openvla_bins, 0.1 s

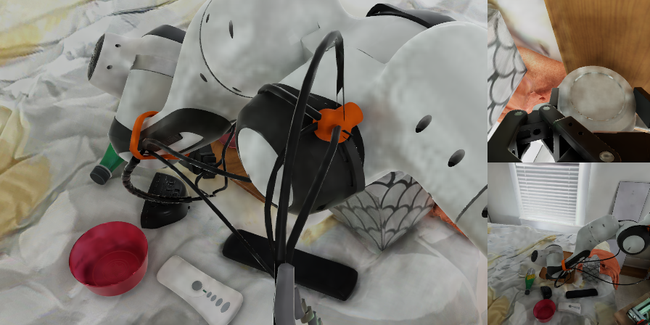R 77 -43 1074, 82 30 49, -43 -26 87, 75. Camera 862, -18 -59 -79

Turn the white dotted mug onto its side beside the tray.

128 126 124 127 128 128 102
